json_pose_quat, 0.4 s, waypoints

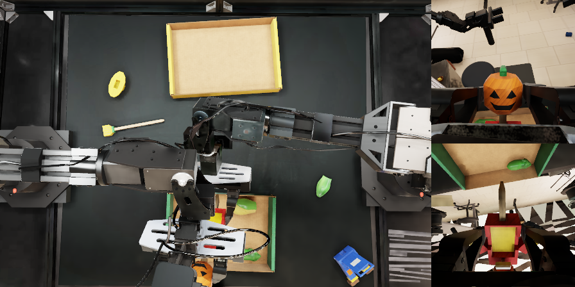R -99 8 223, -83 -5 -55, -6 -98 18, 50. L -177 27 312, -81 -6 -58, 4 99 -16, 42. Camera 1 3 847, 7 0 -100, 1 -100 0
{"right": {"position": [-0.099, 0.008, 0.223], "rotation": [0.065, 0.878, -0.066, -0.469], "gripper": 0.050}, "left": {"position": [-0.177, 0.027, 0.312], "rotation": [0.453, -0.055, -0.888, 0.060], "gripper": 0.042}}

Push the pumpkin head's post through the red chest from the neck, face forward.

{"right": {"position": [-0.109, 0.010, 0.233], "rotation": [0.066, 0.878, -0.065, -0.469], "gripper": 0.038}, "left": {"position": [-0.167, 0.024, 0.301], "rotation": [0.449, -0.047, -0.891, 0.059], "gripper": 0.028}}
